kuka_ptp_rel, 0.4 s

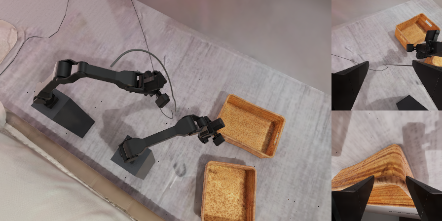R joints -35 178 98 21 0 169, 414 -546 137, 41 -30 -86, 43 90 -10, 57. L joints -58 132 102 -26 -16 -29, 340 -211 496, 52 -32 -80, -44 -90 7, 80. Camera -41 -469 1539, 27 17 -95, 54 -84 0

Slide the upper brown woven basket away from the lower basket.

R: PTP_REL {A1 -0.16, A2 -6.34, A3 -9.38, A4 3.02, A5 -0.09, A6 -0.15}
R: GRIP(56.3)
